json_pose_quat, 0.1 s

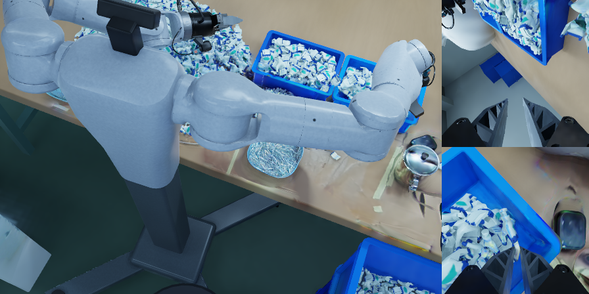R 392 -601 68, 12 -29 -95, -72 -69 12, 5. L 459 -84 186, 63 -74 -24, 30 51 -81, 18. Camera -440 -345 1225, 43 15 -89, 33 -95 0
{"right": {"position": [0.392, -0.601, 0.068], "rotation": [0.111, 0.912, -0.379, 0.112], "gripper": 0.005}, "left": {"position": [0.459, -0.084, 0.186], "rotation": [0.371, -0.044, 0.786, -0.493], "gripper": 0.018}}

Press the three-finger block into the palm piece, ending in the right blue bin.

{"right": {"position": [0.391, -0.602, 0.062], "rotation": [0.112, 0.912, -0.379, 0.111], "gripper": 0.000}, "left": {"gripper": 0.019}}
